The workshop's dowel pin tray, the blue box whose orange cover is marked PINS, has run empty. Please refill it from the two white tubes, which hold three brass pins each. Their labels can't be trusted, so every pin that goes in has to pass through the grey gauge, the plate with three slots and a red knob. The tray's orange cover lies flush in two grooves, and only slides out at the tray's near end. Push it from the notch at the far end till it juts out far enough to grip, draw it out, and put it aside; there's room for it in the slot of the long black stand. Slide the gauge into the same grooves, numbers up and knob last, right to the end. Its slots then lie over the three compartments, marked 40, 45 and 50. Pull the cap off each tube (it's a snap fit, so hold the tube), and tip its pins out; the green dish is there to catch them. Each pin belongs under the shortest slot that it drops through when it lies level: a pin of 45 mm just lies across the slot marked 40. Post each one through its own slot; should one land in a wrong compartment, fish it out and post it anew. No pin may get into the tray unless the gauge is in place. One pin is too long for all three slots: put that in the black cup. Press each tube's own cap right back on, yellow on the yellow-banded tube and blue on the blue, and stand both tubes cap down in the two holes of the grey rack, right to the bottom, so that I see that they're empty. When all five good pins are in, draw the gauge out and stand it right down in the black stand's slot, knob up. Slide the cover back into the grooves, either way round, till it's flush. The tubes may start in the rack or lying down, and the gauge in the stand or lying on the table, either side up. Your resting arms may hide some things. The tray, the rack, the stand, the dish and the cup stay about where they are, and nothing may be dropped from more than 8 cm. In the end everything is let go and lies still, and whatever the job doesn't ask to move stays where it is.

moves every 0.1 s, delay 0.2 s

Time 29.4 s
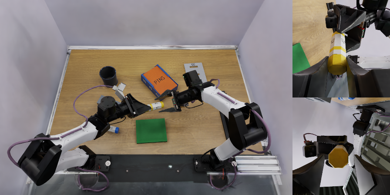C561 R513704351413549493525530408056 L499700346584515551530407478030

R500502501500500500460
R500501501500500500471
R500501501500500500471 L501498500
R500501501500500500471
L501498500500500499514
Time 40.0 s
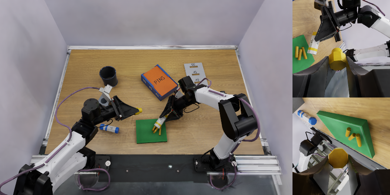C561 R519729345423561483561564453030 L486695341585513551528407477031

R490430514452535503490
R488432516459535498490
R488435518467532497490
R489459510480520498490 L508502504
R489484503490508498490 L517504507
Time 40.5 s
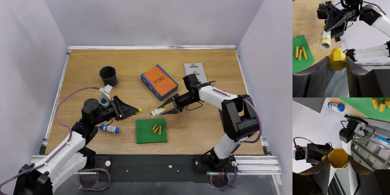C561 R515709350413549491531539413030 L486695341585513551528407477031

R494499500495503498490 L516504507
R498502501497501499490 L510503507
R500501502 L502497507
R500501502 L500491505503498499490
R500501502 L500493504
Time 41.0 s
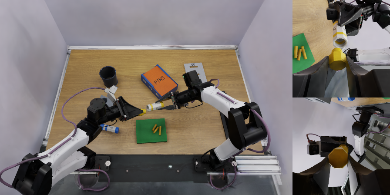C561 R513704351413549492526531409030 L490698341585515550529407478031

R500501502 L500494503
R500501502 L500494502
R500501502 L501494502
R500501502 L501494502
L501494501
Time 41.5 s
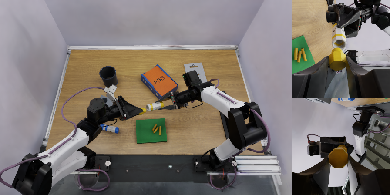C561 R513705351413549492525530408030 L490698342585515551529407478031

L501494501
L501495501
L500498500
hold
hold
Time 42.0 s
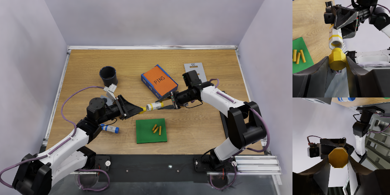C561 R512705351413549492525530408030 L490696342585513551529407477031

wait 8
R502500496500503499490 L505503502
R504500493499505499490 L509504504
R504500493499505499490 L509504505
R504499493500504500490 L506500505
R502498496 L503494504503499498490
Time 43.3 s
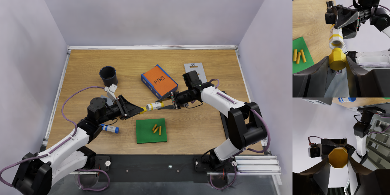C561 R513705350413549494523528407030 L491698343585516550530407479031

R501501496 L502492504503499497490
R502501496 L502492503503500498490
R502501495 L502494502503500498490
R501500496 L502495502
R501500497 L502497502
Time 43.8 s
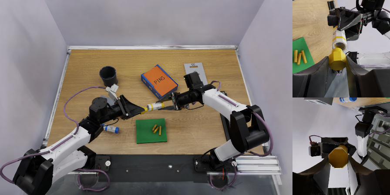C561 R513705350413549496521529407030 L492698343585515551530407478031

hold
hold
hold
hold
hold
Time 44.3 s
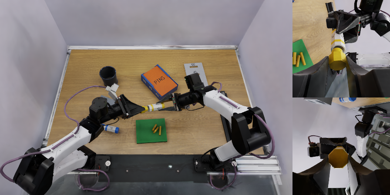C561 R514705349413549497520529407030 L492697344585513551529407476031

hold
R499501501
R499501502501500499490
R499501502
R499501501
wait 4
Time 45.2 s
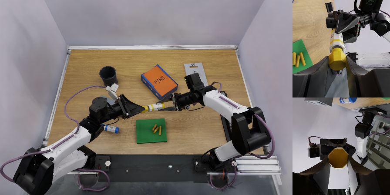C561 R513705350413550497520530407030 L492697344585513551529407476031

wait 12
L501501500
L502501501
L504501501
L504501502
L504500502
L504500503
L505499504
L506499503
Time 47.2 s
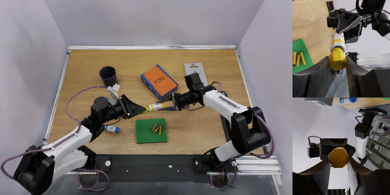C561 R513705350414550497520530407030 L494698344585515551530407478031

R495492495500496504490 L508502503500500499490
R491485490500494508490 L510505502500500500490
R489479486500491510490 L509506501499501501490
R488474483500490513490 L506506500
R489474484500490513490 L504505499
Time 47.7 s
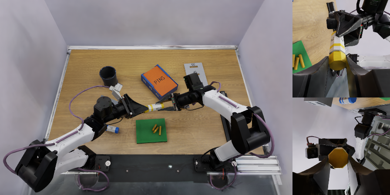C561 R513705350414551497521530407030 L496699345584515551530407478030

R489474484500491513490 L504504499
R496486493500496507490 L502500500501501500490
R503499502500501500490 L501496501502500499490
R503499502 L501496500
R503500502 L501496500
R503499502 L501496500
R503499502 L501496500
R503499502 L501496500
R502499502 L501496500
R502499502 L501496500
R502499501 L501496500
R502499501 L501496500
L501497500
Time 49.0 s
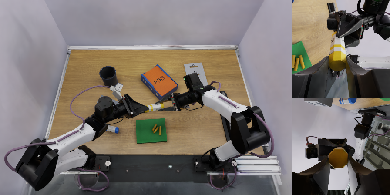C561 R513705350414551497521530407030 L496699346584515552530407478030

L501497500
L500497500
L500498500
hold
hold
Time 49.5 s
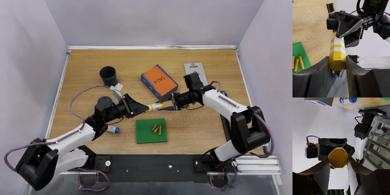C561 R513705350414550496521530407030 L497699345584514552530407478030

R500501499
R500501499
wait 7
L500499500500500500517
L500500500500500500517
L500499500500500500516
L499504499
L499506499
L499506499
L498506500
